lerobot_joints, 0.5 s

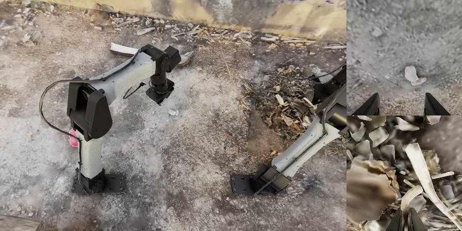R joints -41 130 118 -80 1 -49, 326 -597 84, -4 0 -100, 14 -99 -1, 7. L joints -37 120 107 -76 1 -88, 326 63 108, 1 -2 -100, 78 -62 2, 42. Camera -70 0 733, 46 2 -89, 1 -100 -2
{"right_j1.pos": -40.9, "right_j2.pos": 130.3, "right_j3.pos": 117.8, "right_j4.pos": -79.5, "right_j5.pos": 1.3, "right_j6.pos": -48.7, "right_grip.pos": 8, "left_j1.pos": -36.9, "left_j2.pos": 119.7, "left_j3.pos": 106.6, "left_j4.pos": -75.6, "left_j5.pos": 0.5, "left_j6.pos": -88.4, "left_grip.pos": 43}

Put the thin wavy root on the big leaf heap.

{"right_j1.pos": -42.1, "right_j2.pos": 132.3, "right_j3.pos": 117.1, "right_j4.pos": -75.3, "right_j5.pos": 0.7, "right_j6.pos": -50.6, "right_grip.pos": 0, "left_j1.pos": -39.6, "left_j2.pos": 125.0, "left_j3.pos": 113.5, "left_j4.pos": -79.5, "left_j5.pos": 0.0, "left_j6.pos": -96.3, "left_grip.pos": 42}
